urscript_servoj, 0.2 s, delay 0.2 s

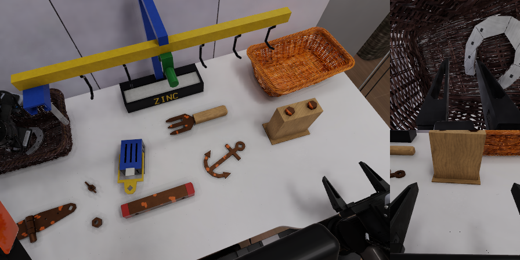R joints -1 0 0 2 1 0, 127 -330 110, 100 0 -7, 0 -100 1, 97. L joints 4 133 -117 40 15 33, 525 418 60, 45 31 -84, -30 -83 -47, 28. Camera 89 50 655, 43 -16 -89, -34 -94 0
servoj([-0.0126, -0.0042, -0.0044, 0.0324, 0.0195, -0.0038]) # right
rq_move(0) # right
servoj([0.0753, 2.3152, -2.0362, 0.7037, 0.2564, 0.5818]) # left
rq_move(182) # left

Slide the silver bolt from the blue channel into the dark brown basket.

servoj([0.0755, 2.2450, -2.1161, 0.8133, 0.2605, 0.5855]) # left
rq_move(180) # left
